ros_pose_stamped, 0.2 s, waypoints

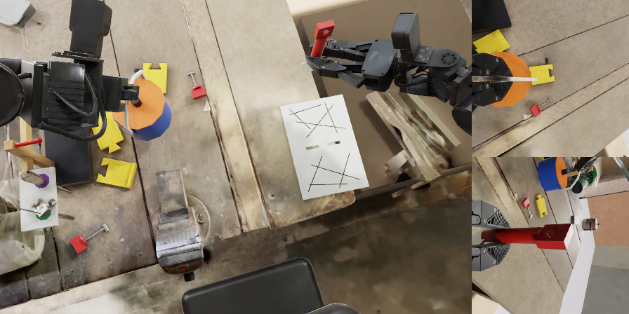R 553 -245 160, 58 69 -42, 76 -65 0, 21. L 558 135 196, 38 -18 -91, -42 -91 0, 6. Camera 206 16 890, 24 -6 -97, -26 -97 0
right_pose: {position: {x: 0.5528, y: -0.2447, z: 0.1604}, orientation: {x: -0.766, y: -0.355, z: -0.486, w: 0.227}}
right_gripper: {position: 0.0206}
left_pose: {position: {x: 0.5577, y: 0.1349, z: 0.1965}, orientation: {x: 0.954, y: -0.211, z: 0.209, w: 0.046}}
left_gripper: {position: 0.0060}

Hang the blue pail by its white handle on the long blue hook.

right_pose: {position: {x: 0.5528, y: -0.2447, z: 0.1603}, orientation: {x: -0.766, y: -0.354, z: -0.486, w: 0.227}}
right_gripper: {position: 0.0000}
left_pose: {position: {x: 0.5723, y: 0.1597, z: 0.2035}, orientation: {x: 0.961, y: -0.169, z: 0.215, w: 0.039}}
left_gripper: {position: 0.0000}
